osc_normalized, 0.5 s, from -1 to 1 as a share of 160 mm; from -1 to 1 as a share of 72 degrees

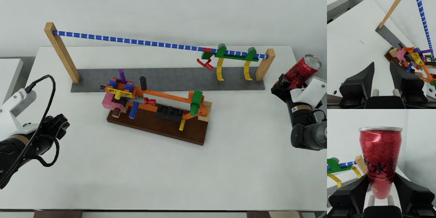R 442 -384 100, 95 -18 -26, -24 -94 -22, 57. L 246 262 174, 67 -9 -74, 43 -77 48, 37. Camera -4 -7 705, 50 2 -87, 1 -100 -1

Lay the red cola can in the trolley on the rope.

[-0.065, 0.500, 0.028, 0.533, 0.039, -0.013, -0.01, 0.000, 0.000, 0.000, 0.000, 0.000, 0.000, 0.13]
